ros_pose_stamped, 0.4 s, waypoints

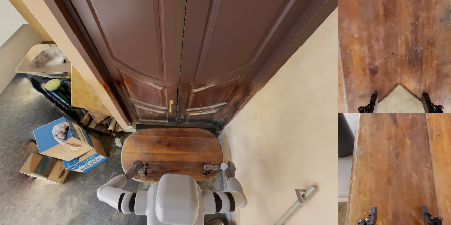R 224 -298 47, 0 64 -77, 100 0 0, 70. L 231 253 15, 0 -10 -100, -100 0 0, 70. Camera 59 23 1519, 48 0 -88, -1 -100 -1
right_pose: {position: {x: 0.2244, y: -0.2980, z: 0.0475}, orientation: {x: -0.664, y: -0.665, z: -0.240, w: 0.242}}
right_gripper: {position: 0.0702}
left_pose: {position: {x: 0.2308, y: 0.2525, z: 0.0154}, orientation: {x: 0.707, y: -0.706, z: 0.036, w: 0.033}}
left_gripper: {position: 0.0702}

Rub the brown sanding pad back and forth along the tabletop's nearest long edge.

right_pose: {position: {x: 0.2241, y: -0.2979, z: 0.0473}, orientation: {x: -0.664, y: -0.665, z: -0.241, w: 0.242}}
left_pose: {position: {x: 0.2277, y: 0.2767, z: 0.0270}, orientation: {x: 0.709, y: -0.704, z: 0.034, w: 0.032}}
